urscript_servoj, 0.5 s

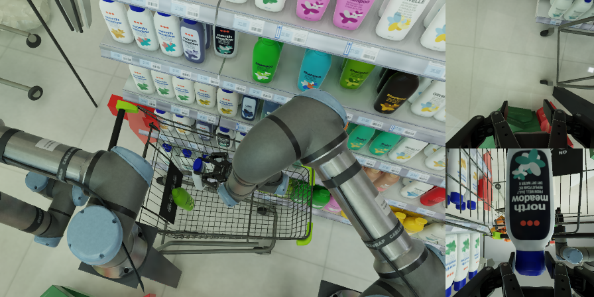R joints -37 -163 -99 -113 -125 -9, 366 221 -258, 0 98 -22, -100 1 0, 52. L joints 0 -177 -116 23 88 81, 140 684 -441, 3 1 -100, 16 -99 0, 62. Camera -52 2 1022, 37 11 -92, 29 -96 0
servoj([-0.6405, -2.8497, -1.7351, -1.9716, -2.1890, -0.1609]) # right
rq_move(104) # right
servoj([0.0038, -3.0823, -2.0175, 0.3932, 1.5363, 1.4096]) # left
rq_move(75) # left

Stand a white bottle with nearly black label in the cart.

servoj([-0.6708, -3.2266, -1.2649, -2.1388, -2.3740, -0.2535]) # right
rq_move(221) # right
